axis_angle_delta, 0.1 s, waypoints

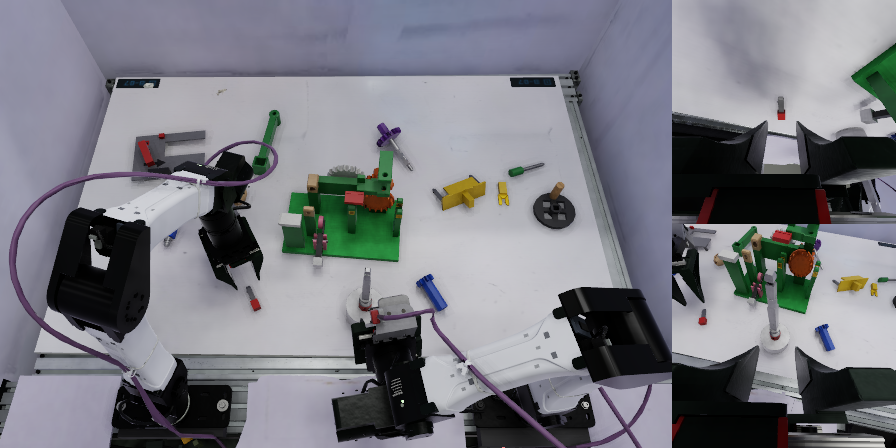R 118 -48 133, 94 16 -29, 17 -98 3, 52. L 230 199 51, -9 -4 -99, 44 -90 0, 41. Camera -155 3 955, 48 2 -88, 0 -100 -2

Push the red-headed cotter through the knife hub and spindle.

right position: -0.5 0.4 0.6; rotation: 0.36 -0.31 0.88 3.4; gripper: 5.2
left position: -0.1 -0.1 0.1; rotation: 0.33 0.88 0.33 0.7
